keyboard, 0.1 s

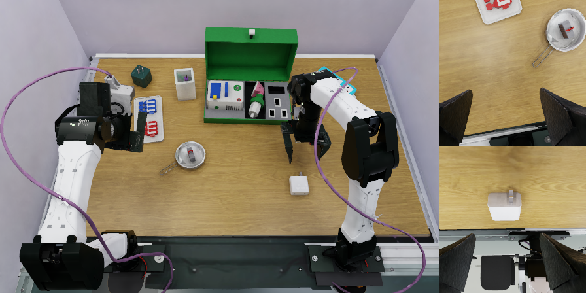R 255 861 449, 1 96 -27, 100 0 2, 78. L -249 744 439, 9 82 56, 99 0 -16, 82. Camera 947, 0 87 49, 100 0 0

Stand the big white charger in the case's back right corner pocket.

R> d1
